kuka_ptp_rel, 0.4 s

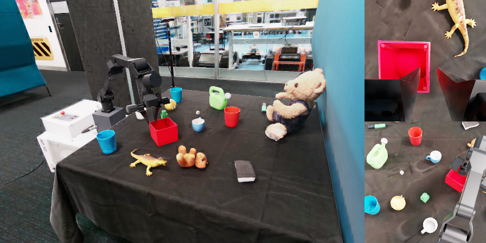R joints -22 137 134 -72 4 15, 479 -209 105, 21 -17 -96, -61 -79 0, 30. Camera 1005 -913 536, -42 79 -46, 90 44 -7

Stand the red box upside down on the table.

PTP_REL {A1 -0.24, A2 0.84, A3 -1.59, A4 2.30, A5 -0.07, A6 -0.21}
GRIP(30.0)
